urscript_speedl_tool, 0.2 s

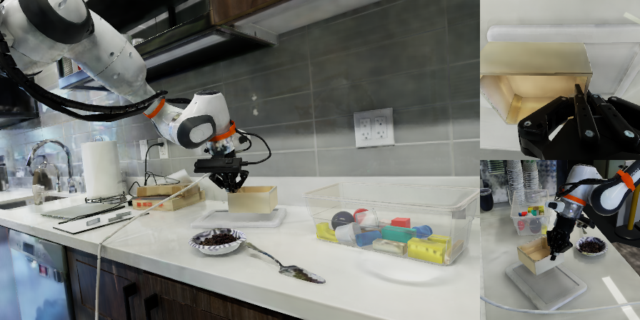R -38 173 990, 11 90 42, -96 -2 29, 6. Camera 266, -1 6 100, 100 9 0

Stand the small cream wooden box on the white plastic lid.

speedl(in_tool([0.021, -0.003, 0.039, -0.01, -0.02, -0.02]), a=5)
rq_move(254)
